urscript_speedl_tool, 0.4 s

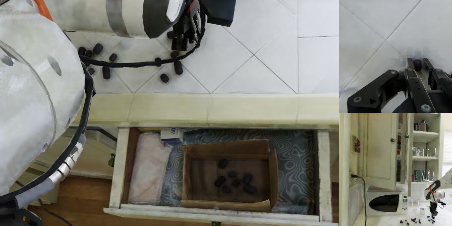R -137 691 383, 0 100 0, -17 0 -99, 19. Camera 711, -25 92 31, 97 26 0

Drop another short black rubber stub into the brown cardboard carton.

speedl(in_tool([0.001, 0.005, -0.039, 0.00, 0.00, -0.02]), a=5)
rq_move(255)
